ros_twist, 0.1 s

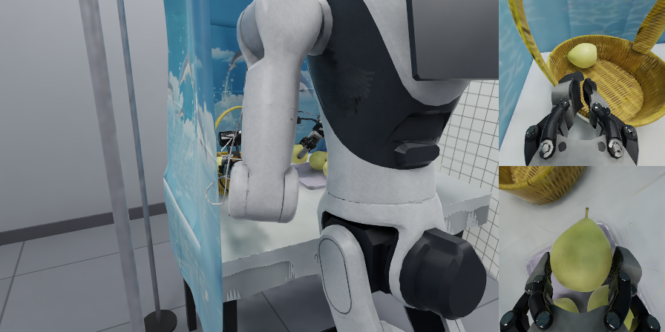R 507 -134 75, 13 66 -74, 88 -42 -21, 83. L 437 177 108, 98 -10 -15, -10 -99 -1, 0. Camera -563 546 507, 85 -38 -35, -41 -91 0

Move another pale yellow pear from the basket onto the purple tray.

right_twist: {linear: {x: 0.002, y: -0.001, z: -0.045}, angular: {x: 0.00, y: 0.00, z: 0.00}}
right_gripper: {position: 0.042}
left_twist: {linear: {x: 0.000, y: 0.000, z: 0.000}, angular: {x: 0.00, y: 0.00, z: 0.00}}
left_gripper: {position: 0.000}
